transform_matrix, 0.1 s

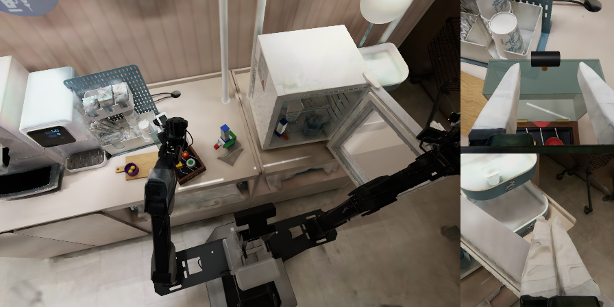R 159 -645 493, 69 -64 -35, -68 -73 1, 0. L 563 211 238, 82 27 -51, 31 -95 0, 54. Camera -51 93 1136, 41 -12 -90, -28 -96 0
right matrix: 0.260 -0.679 0.687 0.159 -0.232 -0.734 -0.638 -0.645 0.937 0.006 -0.349 0.493; gripper: 0.000
left matrix: 0.485 0.310 0.818 0.563 0.160 -0.951 0.266 0.211 0.860 0.001 -0.510 0.238; gripper: 0.054

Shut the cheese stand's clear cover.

right matrix: 0.260 -0.678 0.687 0.160 -0.233 -0.735 -0.637 -0.645 0.937 0.006 -0.349 0.493
left matrix: 0.483 0.312 0.818 0.566 0.159 -0.950 0.268 0.212 0.861 0.001 -0.509 0.236
